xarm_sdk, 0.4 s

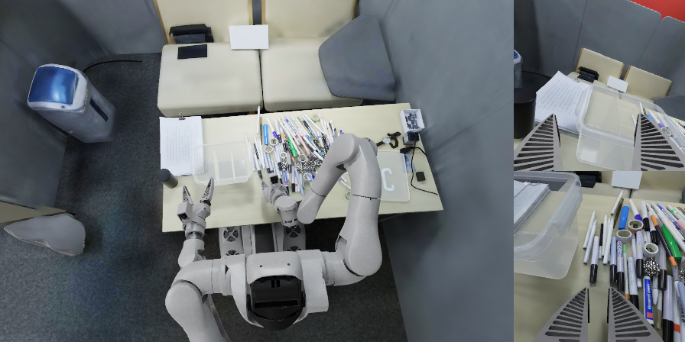R 384 -28 78, 57 16 -80, 25 -97 -2, 30. L 354 272 207, 93 3 -37, 15 -94 31, 119. Camera 33 34 1272, 32 -1 -95, -6 -100 -1
right.set_servo_cartesian([384.0, -28.3, 78.1, -178.4, -36.7, 13.2])
right.set_gripper_position(213)
left.set_servo_cartesian([353.8, 271.8, 207.3, 139.7, -61.4, 45.9])
left.set_gripper_position(844)

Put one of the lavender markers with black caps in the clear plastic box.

right.set_servo_cartesian([396.6, -20.4, 72.4, -180.3, -40.7, 13.4])
right.set_gripper_position(165)
left.set_gripper_position(843)
